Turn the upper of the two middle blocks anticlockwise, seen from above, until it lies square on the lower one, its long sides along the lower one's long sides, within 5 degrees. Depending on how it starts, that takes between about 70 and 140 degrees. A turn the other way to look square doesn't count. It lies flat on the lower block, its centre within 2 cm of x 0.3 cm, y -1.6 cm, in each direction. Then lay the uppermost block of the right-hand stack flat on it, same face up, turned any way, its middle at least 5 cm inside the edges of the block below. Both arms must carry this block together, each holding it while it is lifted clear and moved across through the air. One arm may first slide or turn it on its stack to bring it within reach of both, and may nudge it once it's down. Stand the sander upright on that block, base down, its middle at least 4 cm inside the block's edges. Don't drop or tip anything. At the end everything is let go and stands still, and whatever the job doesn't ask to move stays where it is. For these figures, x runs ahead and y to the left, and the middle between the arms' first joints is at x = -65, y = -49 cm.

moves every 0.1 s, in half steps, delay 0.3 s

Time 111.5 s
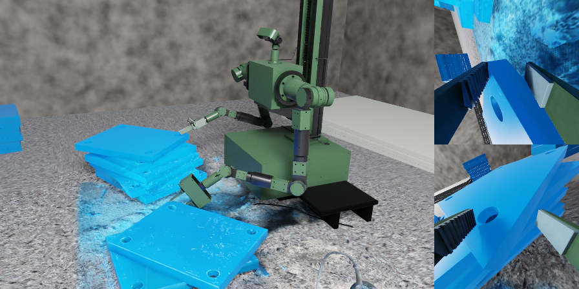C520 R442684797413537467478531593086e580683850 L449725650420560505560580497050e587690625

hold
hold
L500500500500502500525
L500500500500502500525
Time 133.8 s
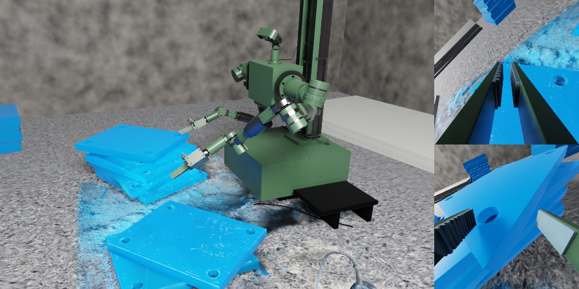C520 R442684797413537467478531593086e580683850 L449670613417552479501538592011e553591570

L502554618554458509500e448630577
L514552601551460506500e465622577
L523550587549462501500e481608570
L528546570541464498500e489592564
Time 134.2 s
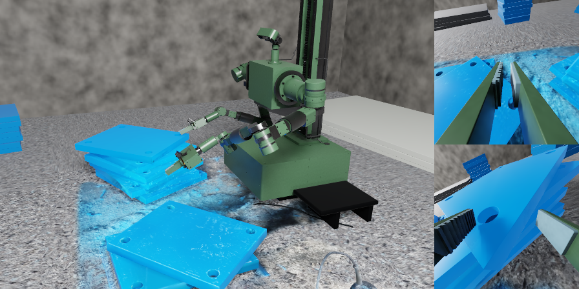C520 R442684797413537467478531593086e580683850 L444678638418551473468498595011e537616584

L528540557533470497500e496576556
L523530541525478496500e500554540
L515520523514488497500e503532522
L507508509504496499500e501512509
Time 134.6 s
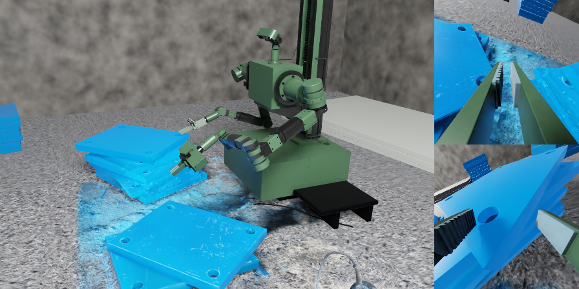C520 R442684797413537467478531593086e580683850 L448687653425559470445471578011e533634596

L504502501
hold
hold
hold
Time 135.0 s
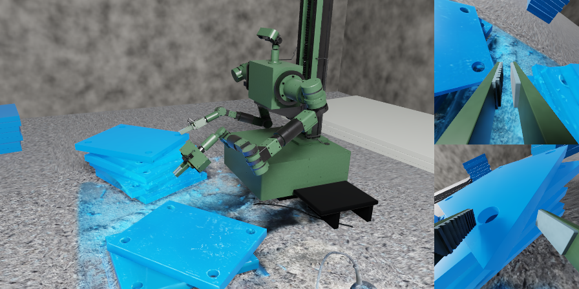C520 R442684797413537467478531593086e580683850 L450689655428562469440467573011e533640601

L500512500500500500490
L500522500500500500490
L500542500
L500560500
L502584501
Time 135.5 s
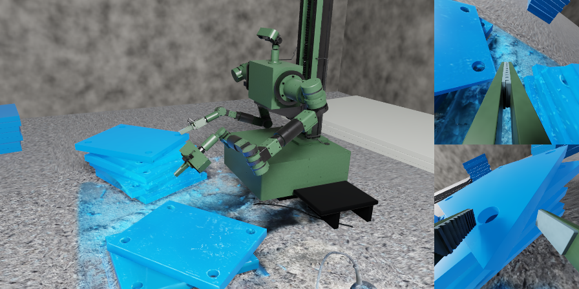C520 R442684797413537467478531593086e580683850 L450691655428562469440467573000e534642601

L502600501
L504590501
L504572501
L501550503
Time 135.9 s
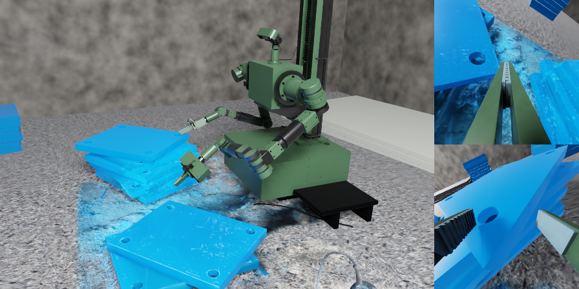C520 R442684797413537467478531593086e580683850 L450707655428562469440467573000e537647603

L501532503
L500514500
L500504500
hold
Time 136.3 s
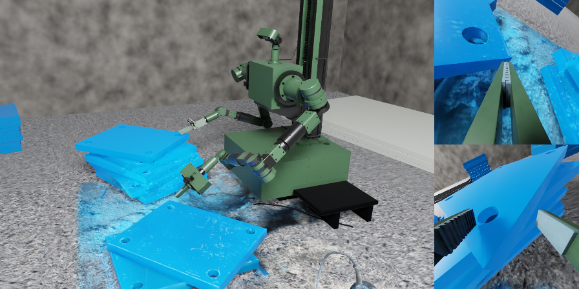C520 R442684797413537467478531593086e580683850 L450718655428562469440467573000e539652605

hold
L500514500
L497526501
L497528501
L497528501
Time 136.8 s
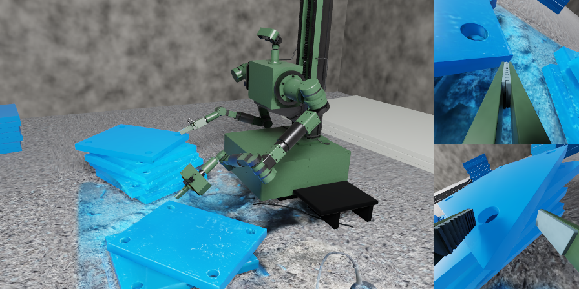C520 R442684797413537467478531593086e580683850 L450720655428562469440467573000e539653606

L497528501
L497528501
L497528503
L497528503
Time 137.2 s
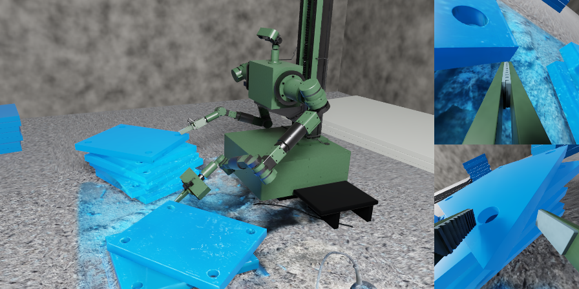C520 R442684797413537467478531593086e580683850 L449726655428562469440467573000e540655608

L497528501
L497528501
L493516491
L488504481
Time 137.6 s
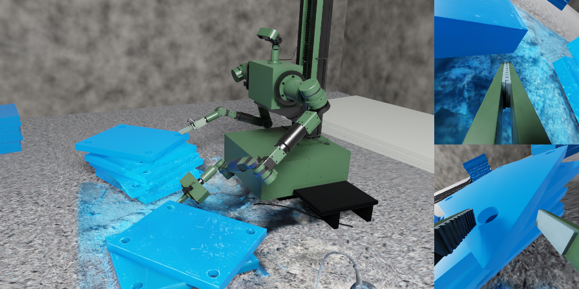C520 R442684797413537467478531593086e580683850 L449731655428562469440467573000e540657610

L486500476
L491500484
L494494487
L492488486
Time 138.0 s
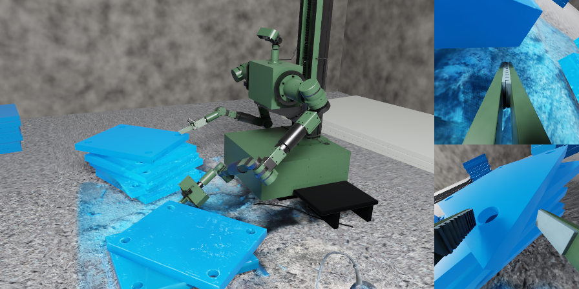C520 R442684797413537467478531593086e580683850 L447734653428562469440467573000e540657610

L490486486
L493486489
L493486489
L494486487
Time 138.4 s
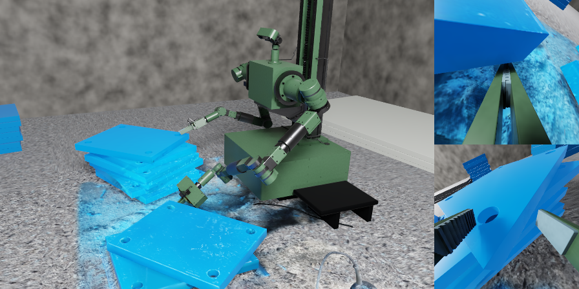C520 R442684797413537467478531593086e580683850 L446733651428563470440467573000e540656608

L493486489
L492484486
L492488486
L490490488497498501500
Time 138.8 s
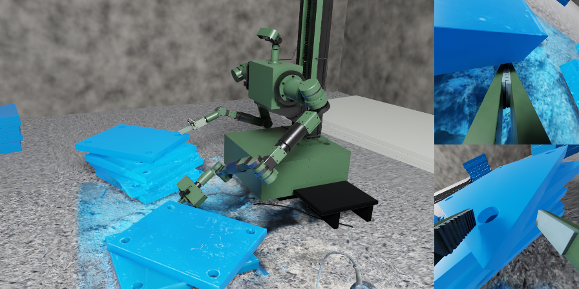C520 R442684797413537467478531593086e580683850 L446733651429565472440467573000e540655606

L485490484497496501500
L480490480497494501500
L477490477497494501500
L474490473497492503500
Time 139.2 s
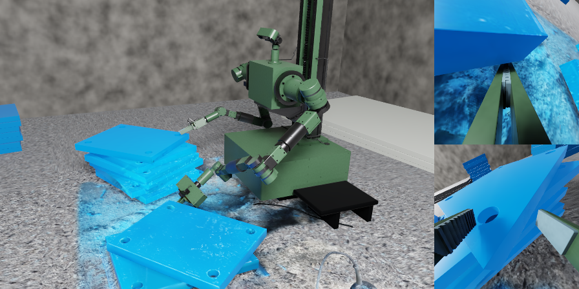C520 R442684797413537467478531593086e580683850 L445732650430566472440467573000e540654606

L480490478495494502500
L482490480496494501500
L477490475497494501500
L475490474497494503500
